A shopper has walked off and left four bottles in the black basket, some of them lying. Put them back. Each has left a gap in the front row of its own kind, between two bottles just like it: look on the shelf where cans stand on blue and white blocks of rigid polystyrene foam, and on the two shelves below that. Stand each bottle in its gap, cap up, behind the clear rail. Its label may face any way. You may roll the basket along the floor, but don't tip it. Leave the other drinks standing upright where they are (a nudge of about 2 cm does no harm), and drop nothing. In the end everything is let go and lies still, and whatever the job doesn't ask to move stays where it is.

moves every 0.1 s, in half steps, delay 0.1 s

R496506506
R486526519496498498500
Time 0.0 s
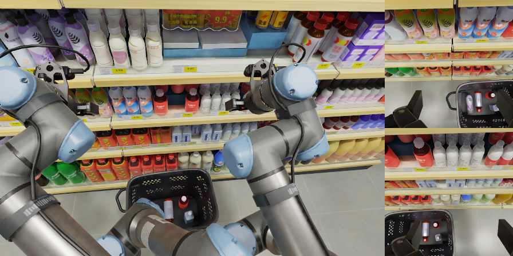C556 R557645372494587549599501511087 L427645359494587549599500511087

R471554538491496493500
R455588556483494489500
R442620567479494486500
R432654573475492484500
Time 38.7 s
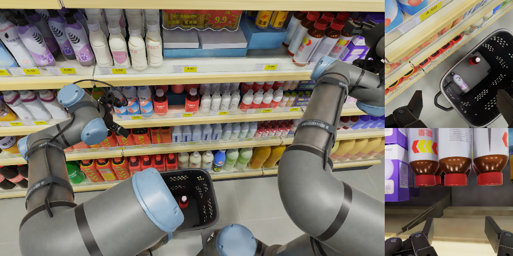C556 R647595429506525597400500506062 L446714384528595517583486445087

L662752435477574488500
L661734401479572488500
L651710376479568488500
L636682359481562488500
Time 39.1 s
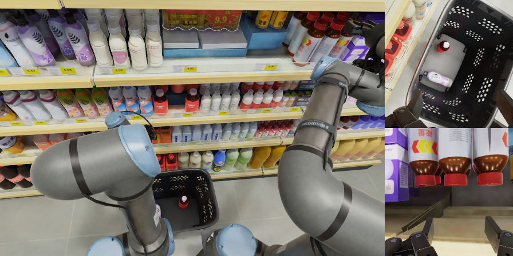C556 R647595429506525597400500506062 L474759372536593489549471418087

L615654353481554488500
L592624357485548489500
L569594375487538491500
L548566402491530493500
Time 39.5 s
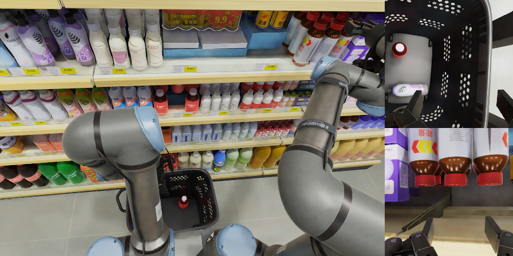C556 R647595429506525597400500506062 L494785347536588467517459410087

L527538438494518498500
L510516471496508498500
L503504492
hold
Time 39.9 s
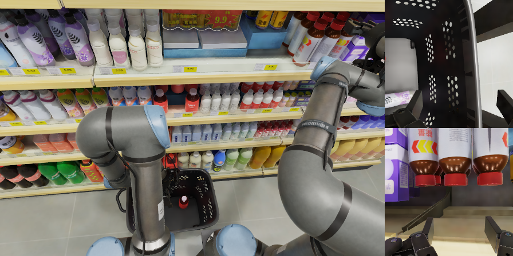C556 R647595429506525597400500506062 L499792336534585460507456411087

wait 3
L499508508502504502500
L498530526508512503500
L497562554516526505500
L499598578523540508500
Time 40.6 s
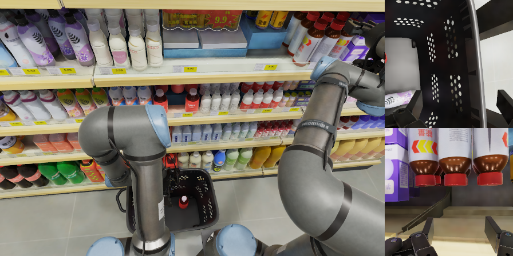C556 R647595429506525597400500506062 L499795339531587461503458409087

L506628597529550510500
L515656606535558513500
L527676607537564513500
L540690600539570515500
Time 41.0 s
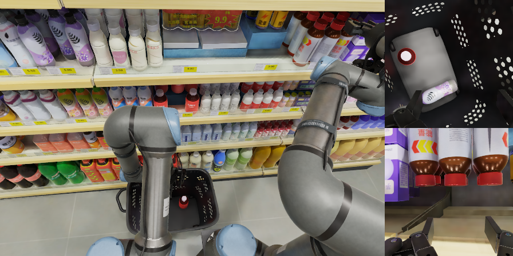C556 R647595429506525597400500506062 L501819357514595471476475406087

L549696584539570517500
L555696563541568517500
L557686539539564517500
L553670518535560515500
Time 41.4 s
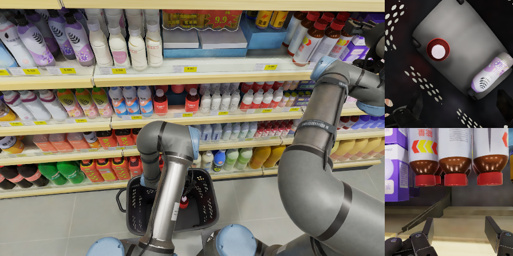C556 R647595429506525597400500506062 L509854371496600494440493421087

L546646502529552514500
L535618489525542512500
L525586484519532510500
L515554487513520507500
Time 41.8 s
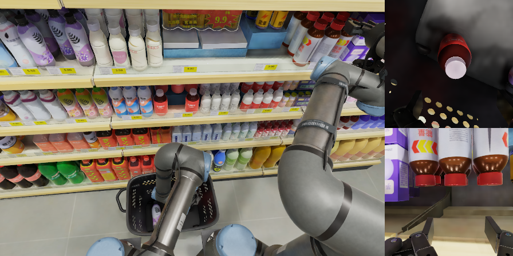C556 R647595429506525597400500506062 L518879372489598515418500442087

L507524493506510504500
L500506498
hold
hold
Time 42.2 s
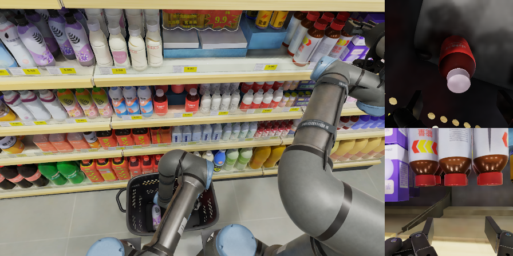C556 R647595429506525597400500506062 L519884371488597519415500448087

hold
L498512500500498500465
L498524502500498500465
L496534502498498500467
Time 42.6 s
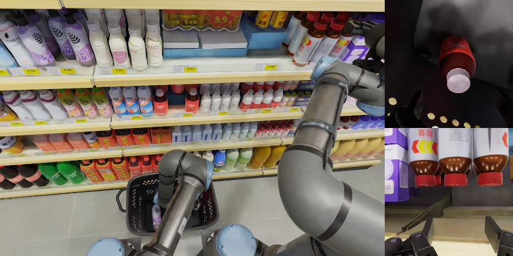C556 R647595429506525597400500506062 L519885371488597520415500448078

L496534502498500500483
L496534500
L498524500
L498520500
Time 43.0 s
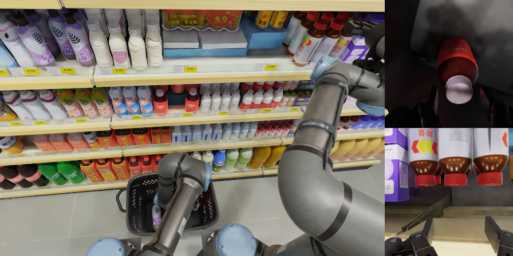C556 R647595429506525597400500506062 L518890372488597519415500447053

L498518500
L500516500500500500460
L500508498500500500460
L500502500500500500460
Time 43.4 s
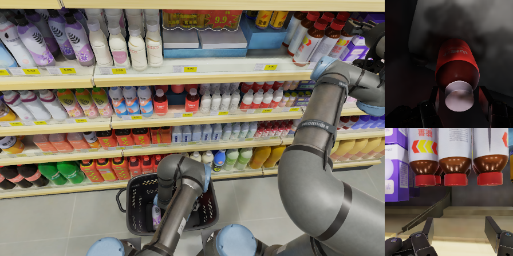C556 R647595429506525597400500506062 L518893372488597519415500447043

L500502498500500500464
L500502498500500500466
L500500498500500500466
L500500498500500500466
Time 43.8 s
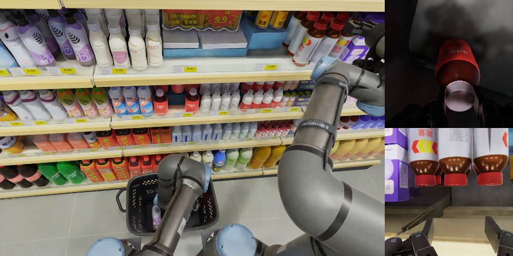C556 R647595429506525597400500506062 L518893372488597519415500447034

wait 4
L498454502
L498408506498500500490
L501368512498502500490
L504366518500504500490
L507368515504508502490
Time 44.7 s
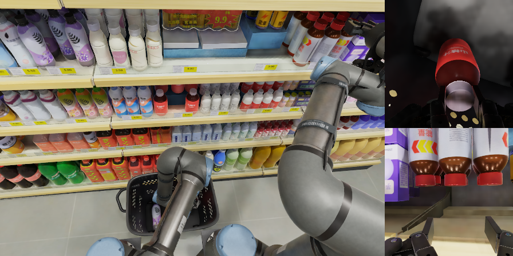C556 R647595429506525597400500506062 L518878372488598518415499448033

L507368515506508502490
L509366513508510505490
L509366511507510507490
L509366509511510507490
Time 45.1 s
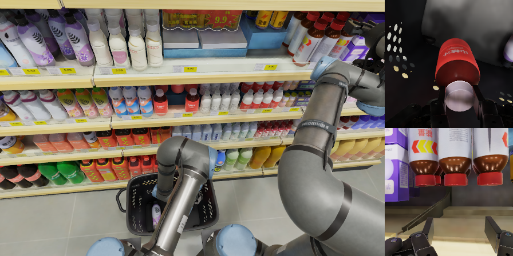C556 R647595429506525597400500506062 L519854373487597521412498453033

L507366507511510507490
L506366504515510507490
L508366505515510509490
L505366506519508510490
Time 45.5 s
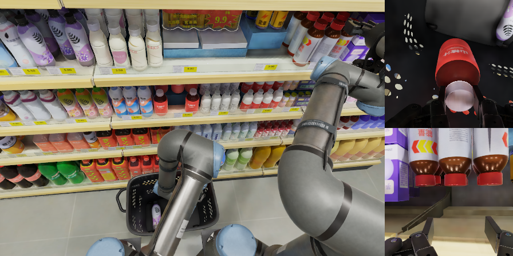C556 R647595429506525597400500506062 L520831373484594529409497458033

L503366508521508510490
L501366510525508508490
L501366510527508508490
L501364514530506506490
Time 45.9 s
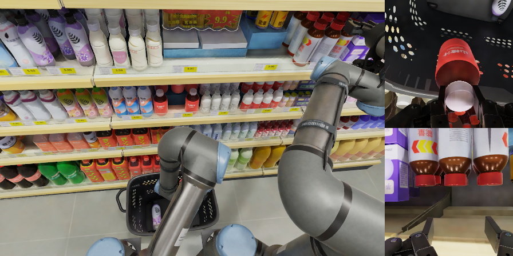C556 R647595429506525597400500506062 L520808374480589542407497462033

L499364516532506507490
L497364518534506505490
L495366516534506505490
L491366515534506505490
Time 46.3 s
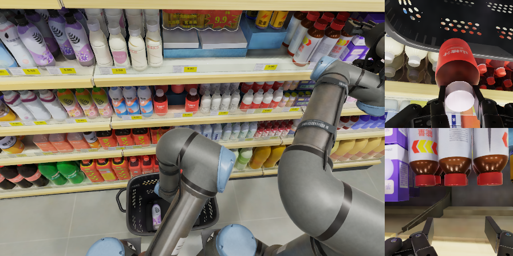C556 R647595429506525597400500506062 L520784376479578559406500466033

L489366515534506507490
L485366515536508507490
L483366515538508507490
L480366518540508505490
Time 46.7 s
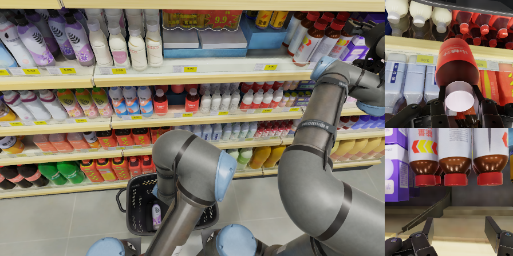C556 R647595429506525597400500506062 L517761379479563575405503470033

L480366520540508503490
L482368525542508502490
L482372527544508502490
L484376527544508500490
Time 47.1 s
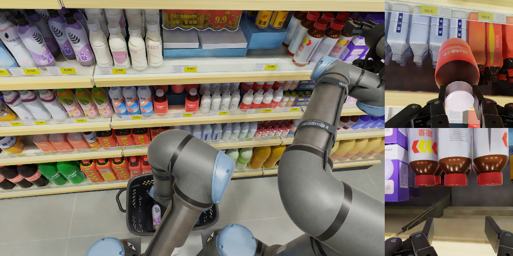C556 R647595429506525597400500506062 L514737382482542589403508477033

L484382527544508500490
L484384525544508500490
L482380525546506502490
L480378528538502503490
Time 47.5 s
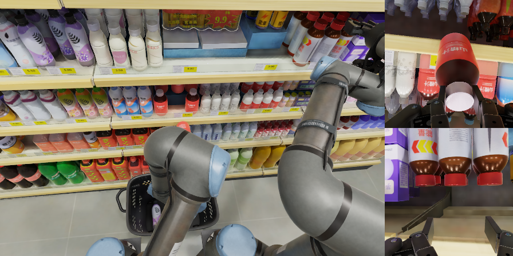C556 R647595429506525597400500506062 L511716387487516598402513485033

L477376532532498503490
L482394545504492500490
L486416553482488498490
L488444553462486497490
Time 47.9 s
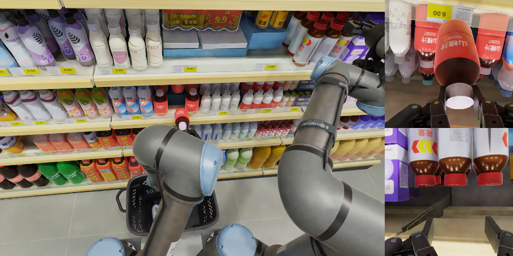C556 R647595429506525597400500506062 L508697393485504599402513484033

L488458547462486497490
L487470539460486497490
L485468539460486495490
L479460538460484493490
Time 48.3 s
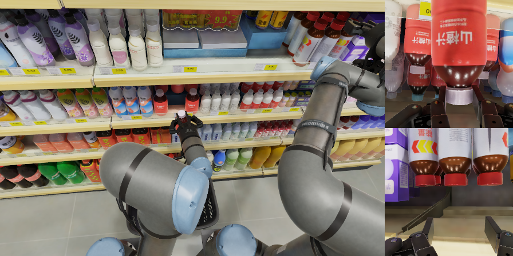C556 R647595429506525597400500506062 L506690401477528593404509473033

L477450540461484489490
L484462525477490492490
L491478511490496495490
hold
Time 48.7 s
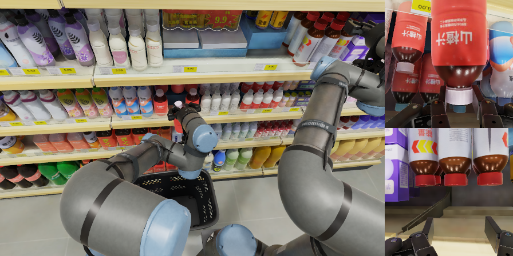C556 R647595429506525597400500506062 L503684407472548583407507464032

hold
L500496502
L500496502
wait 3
L499496510511510507490
L498494522521520512490
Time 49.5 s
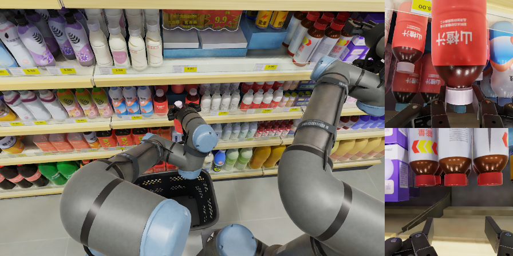C556 R647595429506525597400500506062 L503683407472547584407508464032

L498498528529526516490
L498498528527526514490
L500500528529526516490
L498498528529526516490
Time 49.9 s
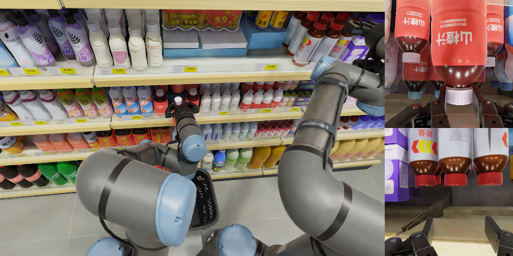C556 R647595429506525597400500506062 L502682412482530594402504480032

L499502530517516511490
L497502530506506504490
L499502532
L495504532
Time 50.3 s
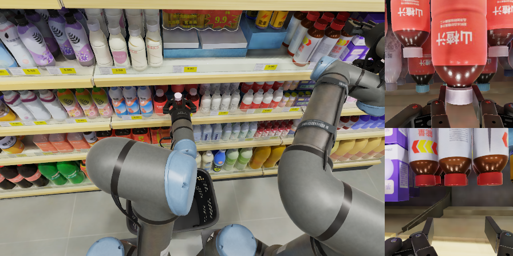C556 R647595429506525597400500506062 L502681417489519597401500489032

L497504530
L497504530
L497504532
L497504534
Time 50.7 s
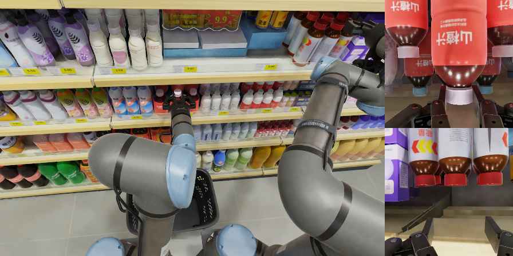C556 R647595429506525597400500506062 L501682423489519597401500488032

L497504534
L498504528
L498504528
L497506530
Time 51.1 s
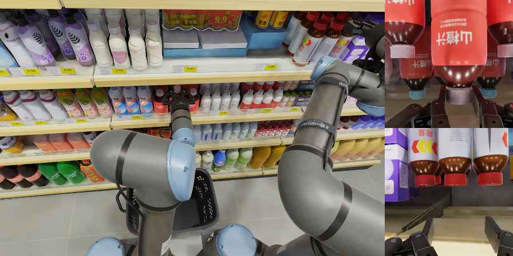C556 R647595429506525597400500506062 L501682429489519597401500488032

L497506532
L498518524
L498528518496502500490
L499534514494502499490
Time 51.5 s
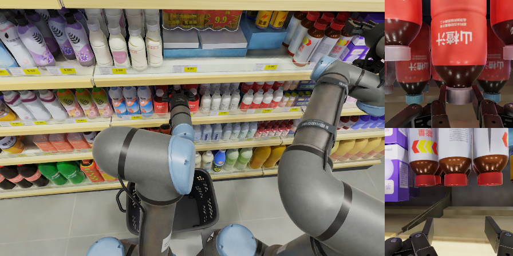C556 R647595429506525597400500506062 L500683433489520597401500488032

L499528512494500499490
L501530506
L502532502
L502536498
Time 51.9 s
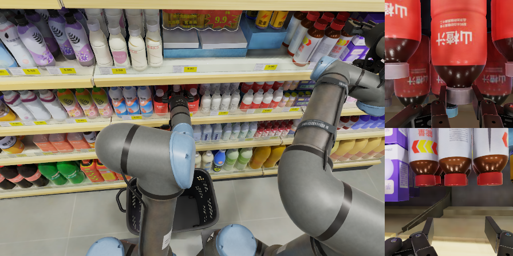C556 R647595429506525597400500506062 L500688435489522597401500488032

L500536498
L500528498
L500516498
L502506498
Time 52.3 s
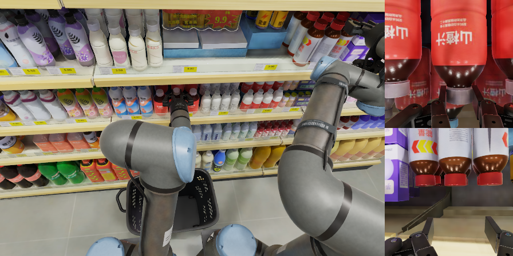C556 R647595429506525597400500506062 L500693435489522597401500488032

L502504498498502500523
L502502500498502500523
L500502500498500500523
L500500500500500500515
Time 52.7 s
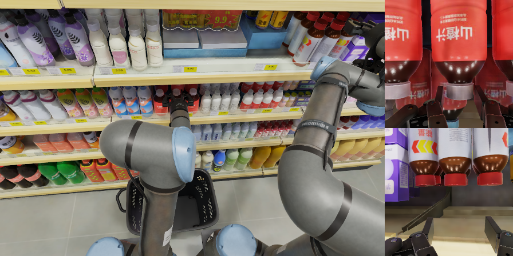C556 R647595429506525597400500506062 L500693435489523597401500489045

L502488478
L506476458
L508454424
L512440409
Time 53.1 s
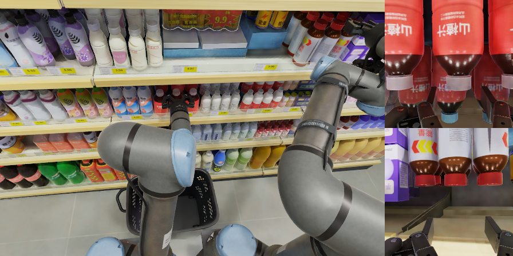C556 R647595429506525597400500506062 L500691431489523597401500489055

L513432395500500500493
L511432395500500500493
L508458432500500500494
L503480470
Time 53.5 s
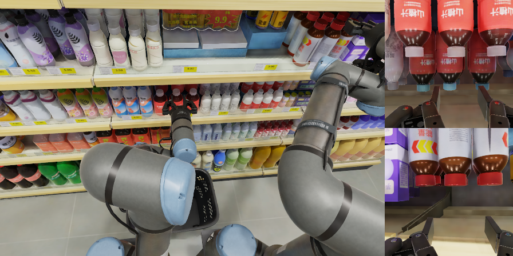C556 R647595429506525597400500506062 L502679413489522597401500489048

hold
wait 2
L506516504496500500500
L517556511488498501500
L537616519474496502500
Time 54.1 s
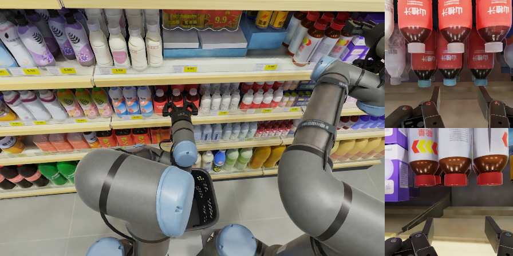C556 R647595429506525597400500506062 L503679411489524597401500489048

L554680521462496503500
L567732512453494506500
L573774492449492514500
L571804464444490521500
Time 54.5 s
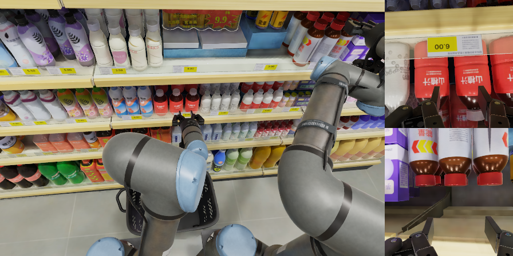C556 R647595429506525597400500506062 L513712414485545588401494487048

L545704468463494515500
L537710447464494519500
L531732422464494525500
L526708428468496523500
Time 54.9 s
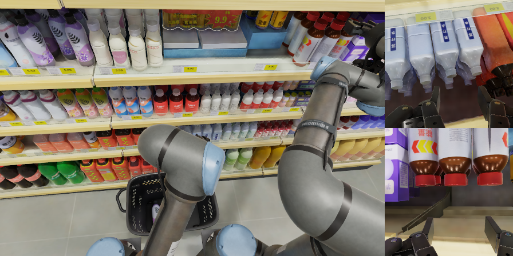C556 R647595429506525597400500506062 L522754407475564573403479486048

L511694415470496526500
L499698398471496532500
L490758355464496543500
L474718361470500542500
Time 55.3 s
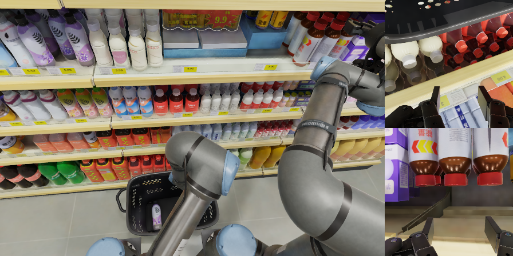C556 R647595429506525597400500506062 L524794389460572557410459489048

L468674379477502536500
L468626405484502529500
L477576440490502519500
L488532473495502508500
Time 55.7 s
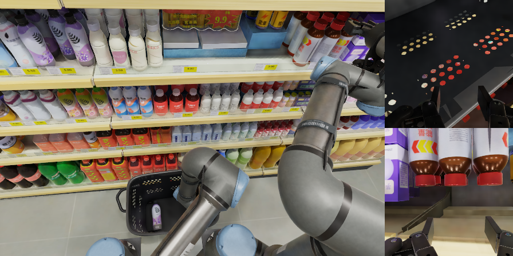C556 R647595429506525597400500506062 L519824369446569548420440497048

L497508494
hold
hold
hold
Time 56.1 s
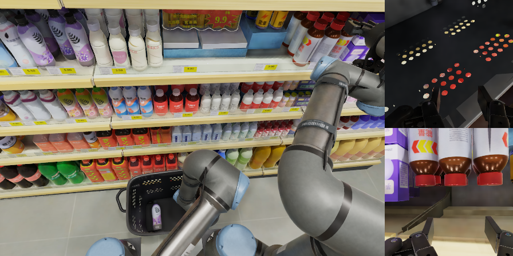C556 R647595429506525597400500506062 L518826367445569548421438498048

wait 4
L496514504500498500500
L482552519496494500500
L459608539492488499500
L431662552486482499500
L405702550482478497500
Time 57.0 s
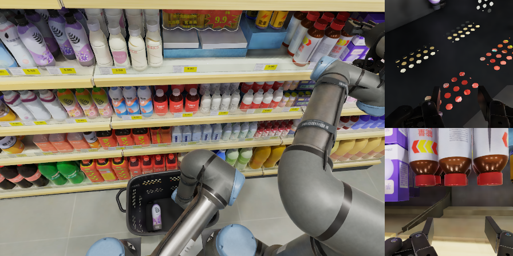C556 R647595429506525597400500506062 L513838371443570543421438496048

L385726536480474494500
L368738517479474492500
L364734493481474490500
L372716473483476491500
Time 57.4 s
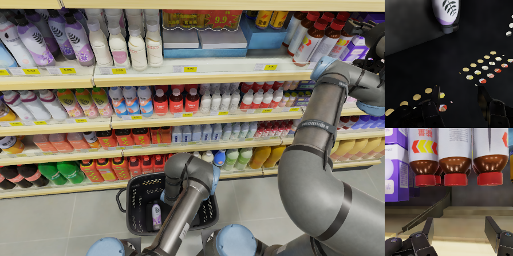C556 R647595429506525597400500506062 L493878377440576525420441491048

L389684459487478491500
L413640457489484493500
L445588467492490495500
L477538484
